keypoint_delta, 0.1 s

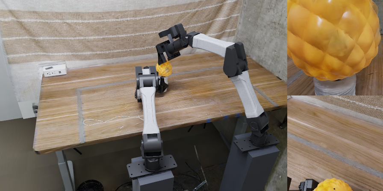R 116 641 1269, -52 61 59, 74 -1 67, 74. L 119 796 1272, 74 0 67, 67 1 -74, 47. Camera 832, 0 57 82, 100 0 0

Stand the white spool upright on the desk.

R501494500500500499500501499 L500500500495500506505500495
